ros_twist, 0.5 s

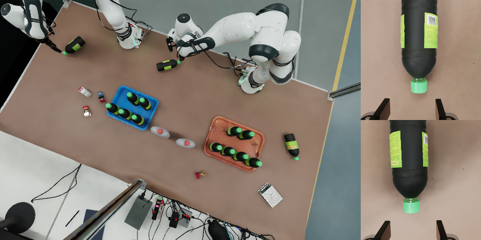R 301 -940 111, -4 2 -100, 42 91 0, 61. L 25 -60 117, 3 -5 -100, -79 -61 1, 60. Camera 647 178 1193, -16 -5 -99, -36 93 1

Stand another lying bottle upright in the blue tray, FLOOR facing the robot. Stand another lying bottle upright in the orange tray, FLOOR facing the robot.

right_twist: {linear: {x: 0.000, y: 0.000, z: 0.000}, angular: {x: 0.00, y: 0.00, z: 0.00}}
right_gripper: {position: 0.060}
left_twist: {linear: {x: 0.001, y: 0.000, z: -0.001}, angular: {x: 0.00, y: 0.00, z: 0.00}}
left_gripper: {position: 0.060}
